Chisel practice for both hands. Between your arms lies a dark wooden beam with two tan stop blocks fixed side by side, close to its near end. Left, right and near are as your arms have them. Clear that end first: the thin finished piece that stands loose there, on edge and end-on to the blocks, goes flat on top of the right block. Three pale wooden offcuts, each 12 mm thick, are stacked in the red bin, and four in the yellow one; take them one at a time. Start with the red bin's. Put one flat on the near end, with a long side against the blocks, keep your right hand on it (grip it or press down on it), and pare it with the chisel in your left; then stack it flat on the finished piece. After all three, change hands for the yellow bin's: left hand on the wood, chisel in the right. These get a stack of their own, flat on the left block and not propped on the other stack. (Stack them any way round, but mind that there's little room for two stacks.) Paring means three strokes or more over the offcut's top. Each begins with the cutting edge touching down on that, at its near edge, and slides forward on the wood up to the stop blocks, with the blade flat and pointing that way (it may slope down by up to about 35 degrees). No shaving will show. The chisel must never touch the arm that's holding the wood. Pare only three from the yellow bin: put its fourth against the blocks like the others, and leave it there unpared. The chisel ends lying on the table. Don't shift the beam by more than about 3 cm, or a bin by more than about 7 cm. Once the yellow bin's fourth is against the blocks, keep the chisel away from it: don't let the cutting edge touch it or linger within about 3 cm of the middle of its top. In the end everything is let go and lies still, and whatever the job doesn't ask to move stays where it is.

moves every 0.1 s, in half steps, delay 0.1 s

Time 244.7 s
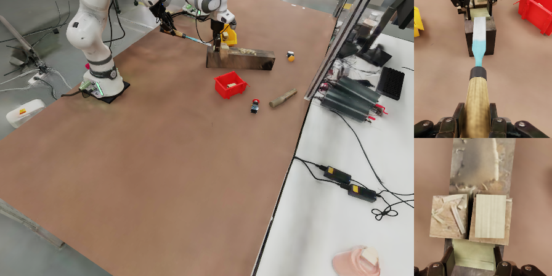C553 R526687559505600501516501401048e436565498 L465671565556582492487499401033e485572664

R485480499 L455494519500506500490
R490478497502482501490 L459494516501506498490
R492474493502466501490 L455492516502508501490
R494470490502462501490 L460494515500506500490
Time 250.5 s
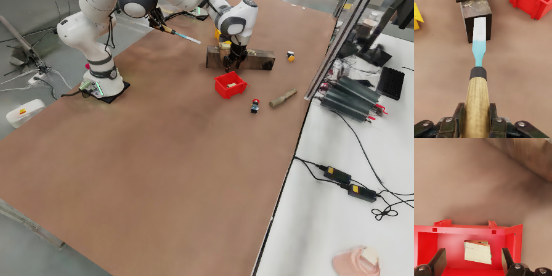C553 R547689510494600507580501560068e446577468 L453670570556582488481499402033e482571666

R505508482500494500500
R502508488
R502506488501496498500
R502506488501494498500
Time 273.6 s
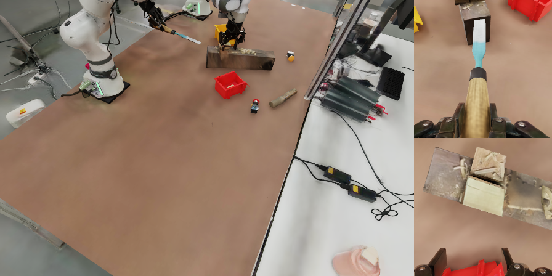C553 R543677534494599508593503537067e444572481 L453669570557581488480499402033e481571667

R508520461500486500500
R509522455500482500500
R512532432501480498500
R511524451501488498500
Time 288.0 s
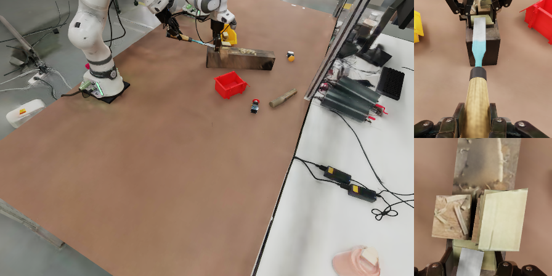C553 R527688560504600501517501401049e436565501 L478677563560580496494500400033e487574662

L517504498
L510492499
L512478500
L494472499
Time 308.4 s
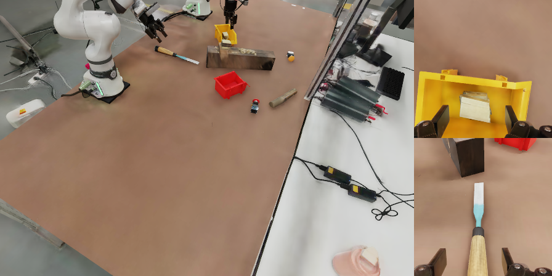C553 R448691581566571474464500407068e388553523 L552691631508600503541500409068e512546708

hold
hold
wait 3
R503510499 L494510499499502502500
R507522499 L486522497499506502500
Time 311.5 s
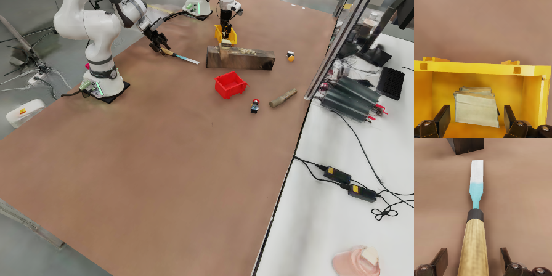C553 R451712579566571475464500407050e386564541 L546706631507600502534499406053e517550696

R500500500500498500460 L502500501500500500460
R500500500500500500460 L500500500500500500460
R500500500500500500465 L500500500500500500460
R500500500500500500467 L500500500500500500460
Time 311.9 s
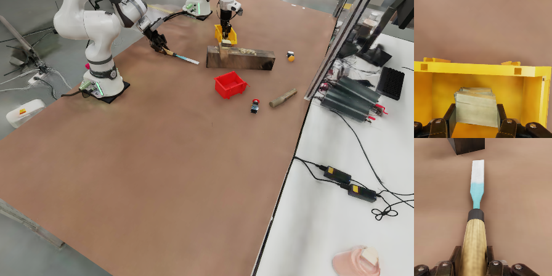C553 R451712579566571475464500407033e386564540 L546706631507600502534499406050e517550696

R500500500500500500467
R500500500500500500467
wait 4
R500486500 L500484500
R500472500 L500468500
R498432495500498500490 L492430489502504501490
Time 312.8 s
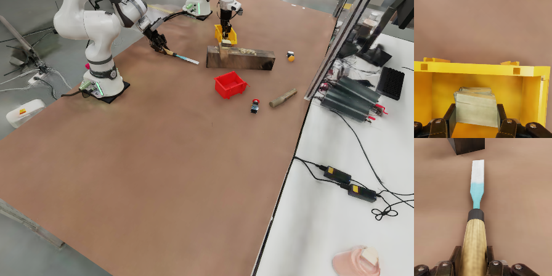C553 R451710580566571475464500407033e386561536 L547704630508600502534499406050e515549700

R495404488501498503490 L485406478501506503490
R491404484502498505490 L474426456501506503490
R491424484502498505490 L469466444501506503490
R493440487500498504490 L465496435
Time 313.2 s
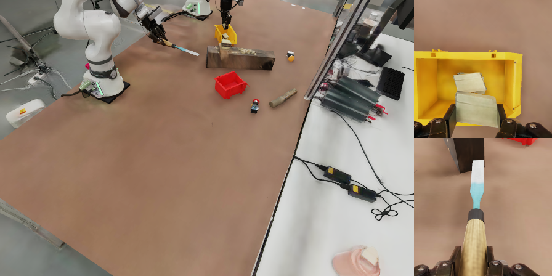C553 R450693577564573477466500406033e388553522 L542689623507600501529499404050e510546707

R495462493 L481498460
R496456491500496504490 L482486463502502501490
R498452487502494505490 L477486455502504501490
R500432484503494506490 L464484432502506501490
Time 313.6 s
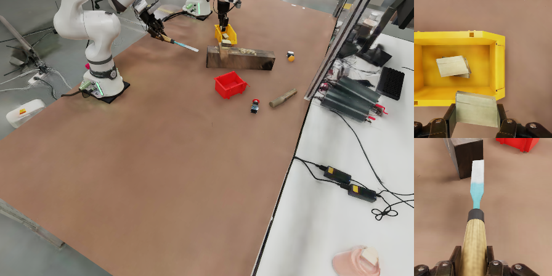C553 R449684576562575479469500405033e390549510 L537688613506600501527500404050e511548701

R500452487502496505490 L478492456
R504462484501494507490 L484494462500502500490
R509458484503490511490 L479490455499504502490
R512438477506486515490 L465486431
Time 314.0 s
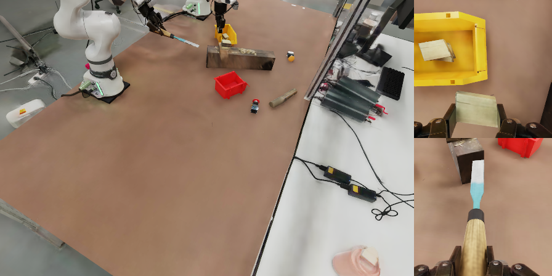C553 R450674574559579484474500404033e393546495 L532685603505600501524499403050e511549696

R509458480503490511490 L477492458
R504484489500496504490 L486494458502502501490
R503496499499496502490 L486492451500504500490
R506486497502494505490 L476490428502506501490
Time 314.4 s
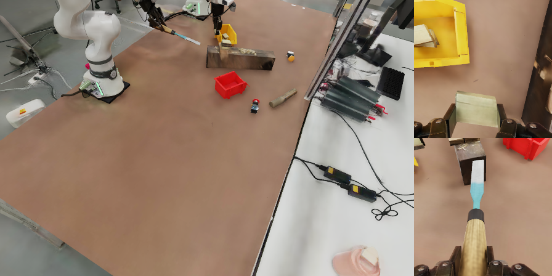C553 R451668570555582488479500402033e395547481 L527683591504600501521500402050e512552690

R506486494502496505490 L484496455
R501494494 L494498456
L497496446500502500490
L491498424
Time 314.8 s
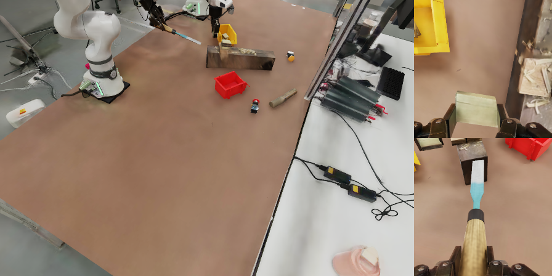C553 R452667569554584489481500402033e396547479 L524682580504600501520500402050e513556683

L495502451
L503502461500502500490
L506498460
L505500448
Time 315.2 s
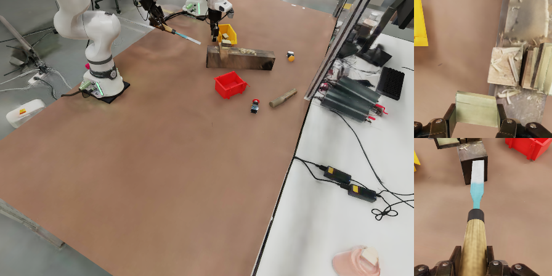C553 R452667569554584489480500402033e396547479 L524682571503600500519500402050e514560676

L503506461
L503504470
L505500478
L503500486
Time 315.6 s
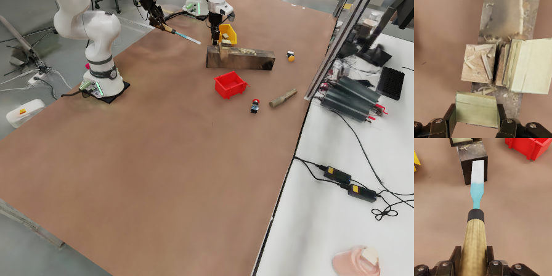C553 R452667569554584489480500402033e396547479 L525683564503600501518500402050e515564671

L501502489501502498490
L502500488
L504502484
L506502485
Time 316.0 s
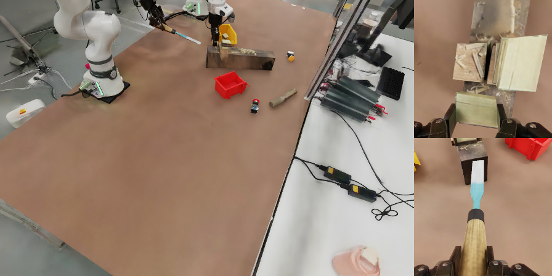C553 R452667569554584489480500402033e396547479 L525683562503600501517500402050e516565669

L504502484
L501500489
L503500495
hold
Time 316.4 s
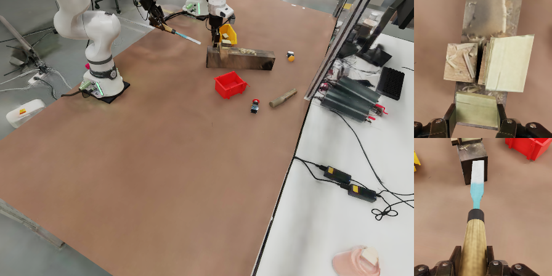C553 R452667569554584489480500402033e396547479 L525684560503600501517500402050e516567668

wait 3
R510502494500496500490 L501510498
R520504488500492500490 L504518497
R541508470501482498490 L506526497500498500490
R551510462503478499490 L510524494
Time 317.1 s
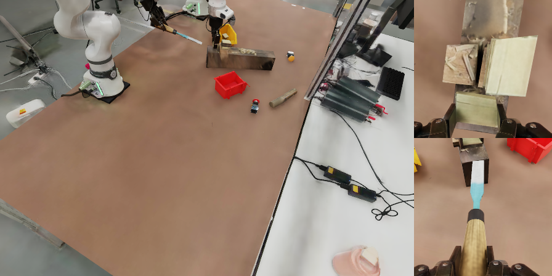C553 R456667567555583492487499401033e396547476 L526687560503600502518501402050e516568667

R544510465502482501490 L509516496
R537508479502486501490 L506508497
R533506490500490500490 L505504498
R534508489500492500490 L505504498
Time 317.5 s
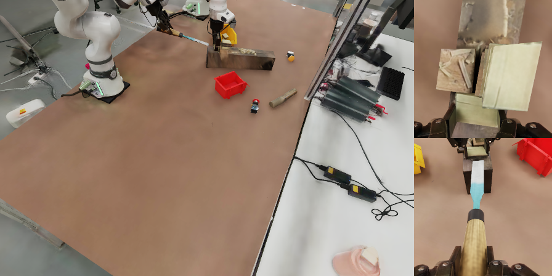C553 R464669562556583498497500400033e396549470 L527689560504600502518501402050e517569666

R527508488500492500490 L505506498
R521506495503494499490 L505506498
R515506494502496501490 L505506498
R515506497 L505506498
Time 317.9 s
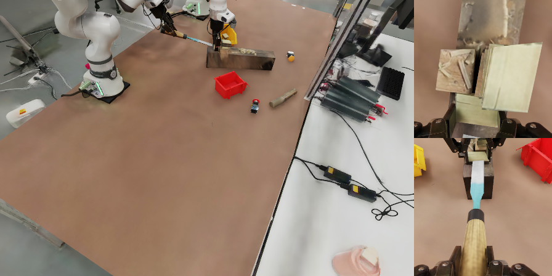C553 R469670559555583500500500400033e397549469 L527689560504600502518501402050e517569666

R515504501 L507508499
R516504504 L505508498
R515504501 L507508499
R509504500 L507506499
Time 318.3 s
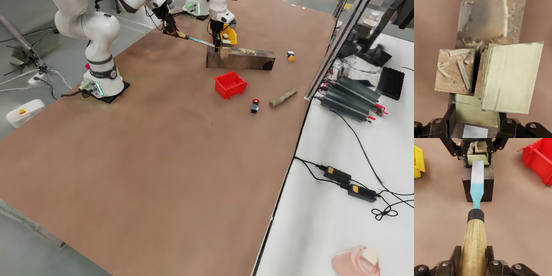C553 R471670560555583500501500400033e397548471 L527690560503600501518501402050e517569666

R504504500 L507504499
L507504499
L507504499
L507504499
L507504499
L507504499
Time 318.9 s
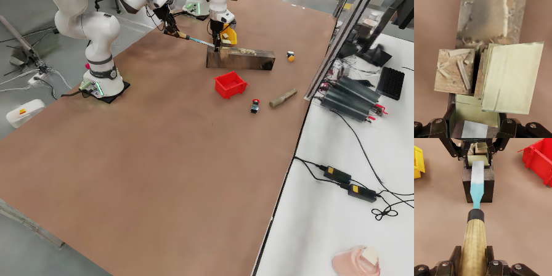C553 R472670560555583501501500400033e397548472 L527690560503600501518501402050e517569666

L507504499
L507504499
L507504499
L507504499
L507504499
L507504499
L507504499
R497506501 L503504499
R496512500501498498490 L498504499
R496516500
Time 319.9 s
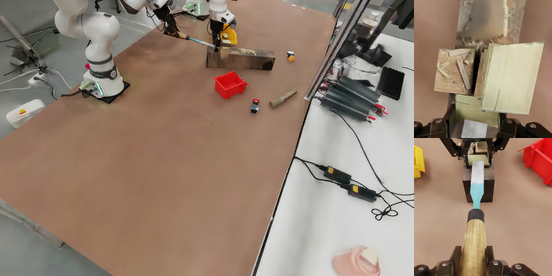C553 R471672560556583501502500400033e397548473 L527690560503600501518501402050e517569665

R496514498
R504508500
R513508500
R522506501
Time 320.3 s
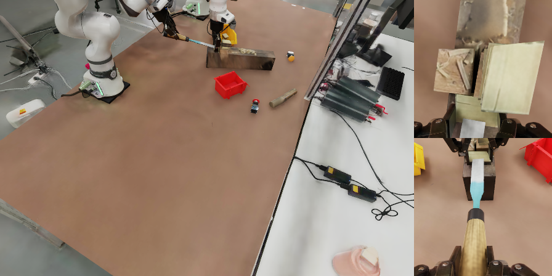C553 R472674559556583502502500400033e398548475 L527690560504600501518501402050e517569665

R522506501
R522506501
R522506501
R521504503
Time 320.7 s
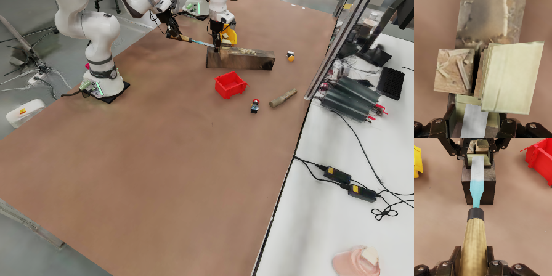C553 R477675559556583501502501400033e398547480 L527690560504600501518501402050e517569665

R517502502
R513488500
R513474500
R497468501
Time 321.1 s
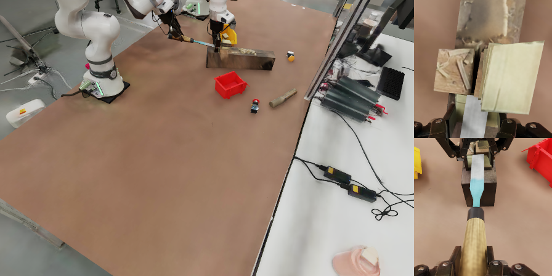C553 R478674560555583502502501400033e398547479 L527690560504600501518501402050e517569665

R478470502
R459484500
R454494497
R476504498
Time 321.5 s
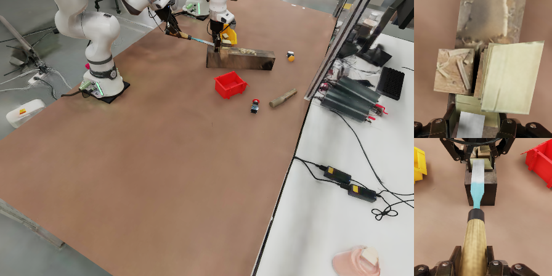C553 R472671560556583502502501400033e397548474 L527690560504600501518501402050e517569665

R491510500
R500512500
R499512502
R506508501
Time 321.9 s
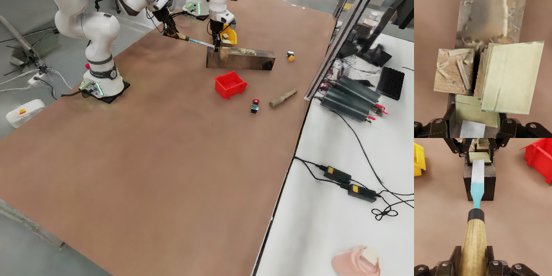C553 R471673560556583502502500400033e397548474 L527690560504600501518501402050e517569665

R513508500
R521506503
R522506501
R522506501
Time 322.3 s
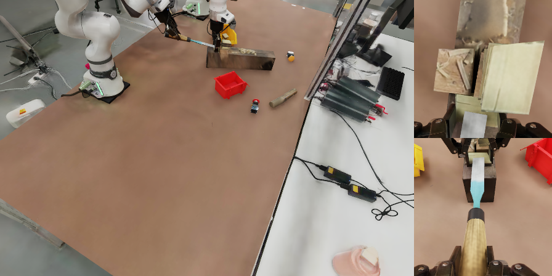C553 R474674560556583501502500400033e398547478 L527690560504600501518501402050e517569665

R522504501
R521504503
R520504502
R513490500
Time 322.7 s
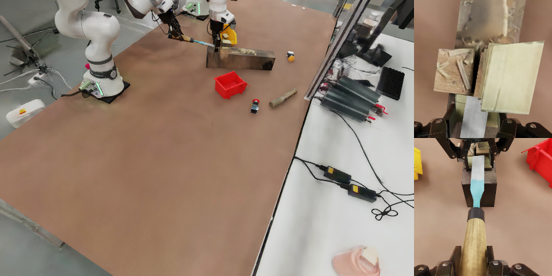C553 R478676560555583502502501400033e398547480 L527690560504600501518501402050e517569665

R513474500
R497464501
R478468502
R459484500
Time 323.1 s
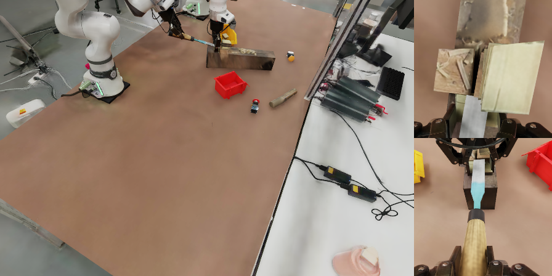C553 R477671561556583502502501400033e398548477 L527690560504600501518501402050e517569665

R454496497
R476504498
R491510500
R500514500
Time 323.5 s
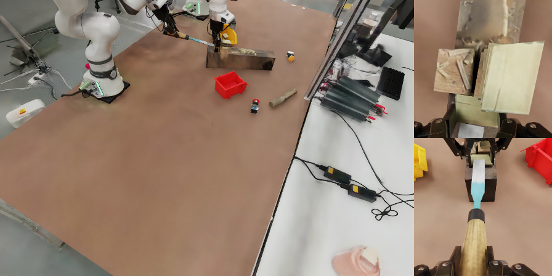C553 R471672560556583501502500400033e397548473 L527690560504600501518501402049e517569665

R499512502
R508508502
R515506501
R520506502
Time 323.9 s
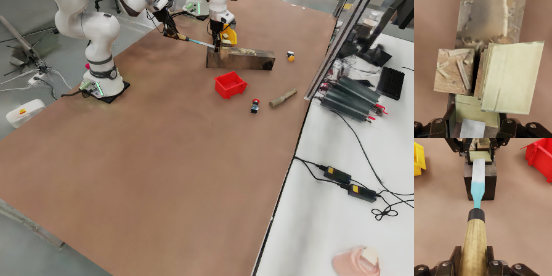C553 R472674560556583502502501400033e397547476 L527690560504600501518501402049e517569665

R520506502
R513502500
R513502500
R511502501
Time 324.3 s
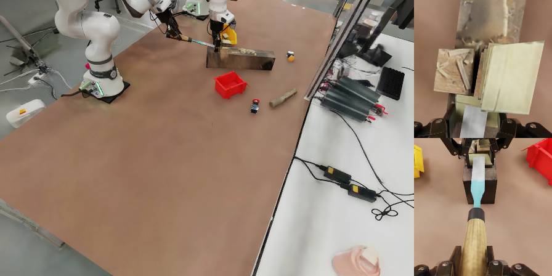C553 R475675560556583502502501400033e398547480 L527690560504600501518501402049e517569665

R515504501
R515502501
R515502501
R513502500
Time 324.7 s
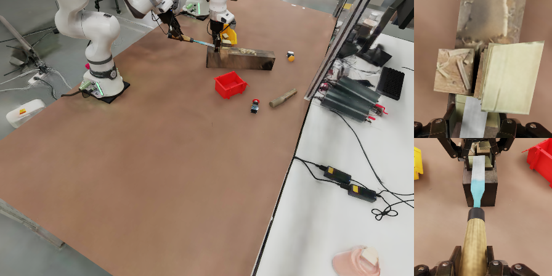C553 R478676560556583502502501400033e398547482 L527690560504600501518501402049e517569665

R509500500
R509496500
R509494500
R509494500
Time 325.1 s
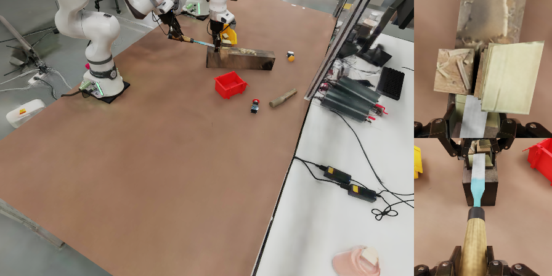C553 R478676560555583502502501400033e399547482 L527690560504600501518501402049e517569665

R509494500
R509494500
R509494500
R509494500
R509494500
R509494500
R509494500
R509494500
R509494500
R511482501
R513470500
R497464501
R478468499
R450482509498508499490
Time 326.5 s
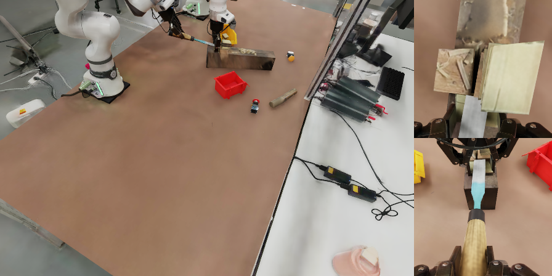C553 R477671561556583502502501400033e398547478 L527690560504600501518501402049e517569665

R436490517497514501490
R434490530497516501490 L495494502500502500490
R433488532498518499490 L490486501500506500490
R436488526498518499490 L485480503500510500490
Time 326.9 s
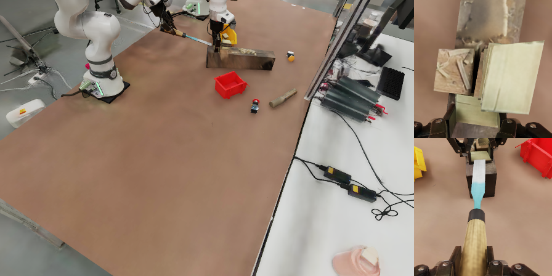C553 R462669566556583495490501401033e396547477 L526689559504600501515500401049e517569666

R455492519498512499490 L486480504500506500490
R458494518499512502490 L491482513502518501490
R452492517499514502490 L491482516500534500490
R459492516497508501490 L493480517500540500490
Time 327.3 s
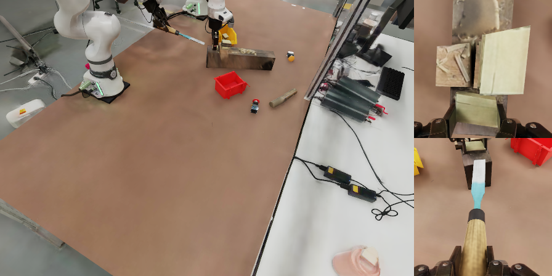C553 R452668571555583490481500402033e396547480 L525686561505600500497500400049e516567668

R484496505 L498482517498538499490
R507500495 L500488516499538502490
R502498496 L503490515499538502490
R496498500 L506490515500538500490
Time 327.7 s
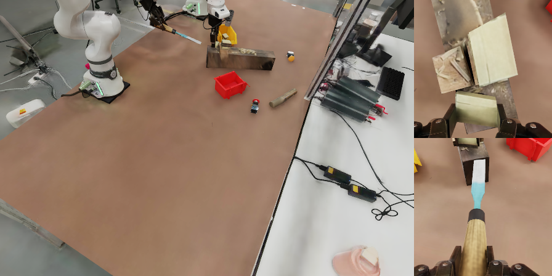C553 R452668571555583489481500402033e395547481 L526685563504600498472500404049e517564671

L506490515498540499490
L503492515497540501490
L507492517497538501490
L507490515500538500490
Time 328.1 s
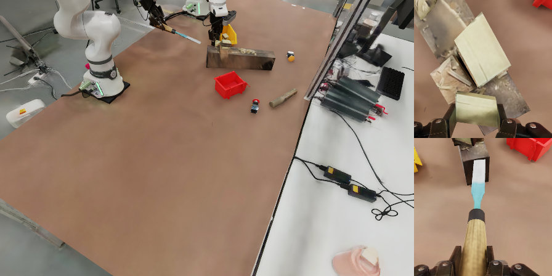C553 R452667571555583489481500402033e395547481 L527684565504600496446499416049e519562674

L507490513500538500490
L509492512499538502490
L514494512497538501490
L518494510499538502490
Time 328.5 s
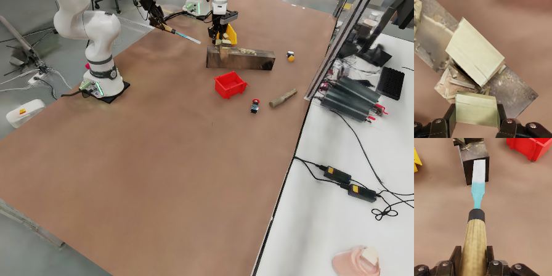C553 R452667570555583489481500402033e395547481 L531684567503600493422498438049e522561677

L518494505499540502490
L523492504499540502490
L523496504499538502490
L511498504499522502490
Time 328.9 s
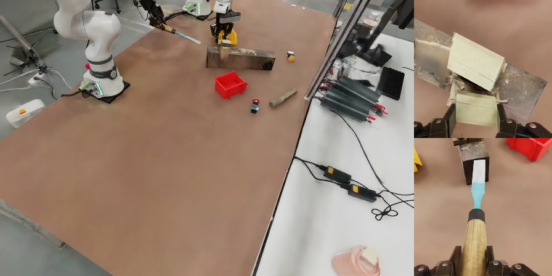C553 R452667570555583489481500402033e395547481 L536683568501600492408498461049e524561678

L506498501501518503490
L509496500499522502490
L515494501501522503490
L511496501501514503490
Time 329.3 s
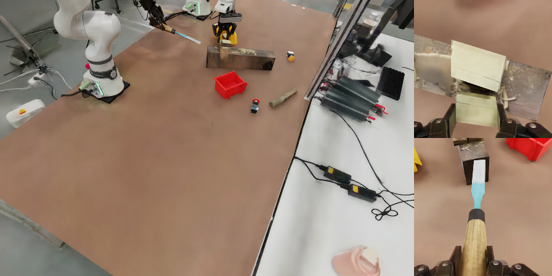C553 R452667570555583489481500402033e395547480 L539683568500600492403498474049e526561679

L500502500501510503490
L498506499499510502490
L502506501499508502490
L502506501
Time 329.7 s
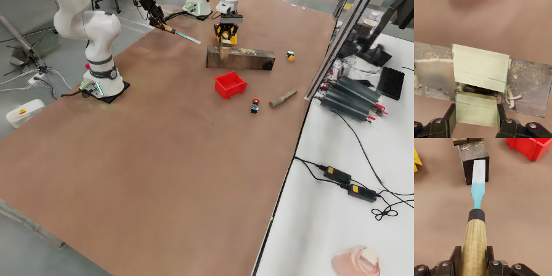C553 R452667570555583489481500402033e395547480 L540685568498600491402497480049e528562679

L497504501
L496500500
hold
L497496501
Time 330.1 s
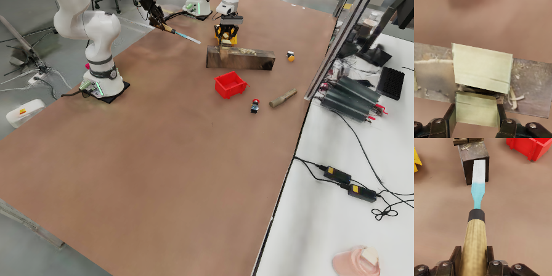C553 R452667570555583489481500402033e395547480 L540686568498600491402496481049e528562678

L497496501
L497496501
L497496501
hold
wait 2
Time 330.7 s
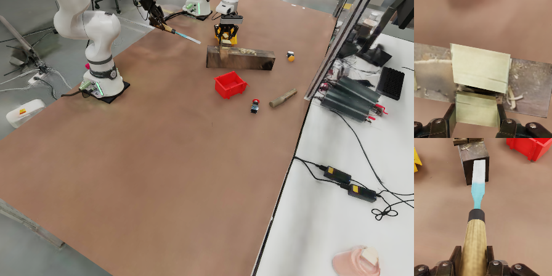C553 R452667570555583489481500402033e395547480 L539685568498600492402496481049e528562678

hold
L500498500500500500519
L500496500500500500519
L500490500500500500519
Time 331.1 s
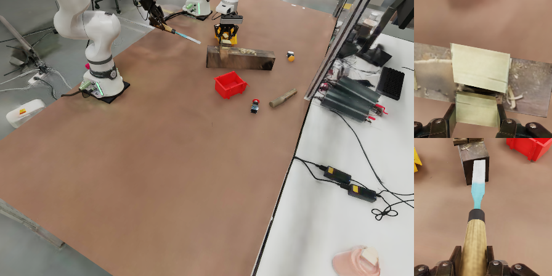C553 R452667570555583489481500402033e395547480 L539685568498600492402496481056e528562679

L500488500500500500513
L500476500
L499466502
L503466520502484501500
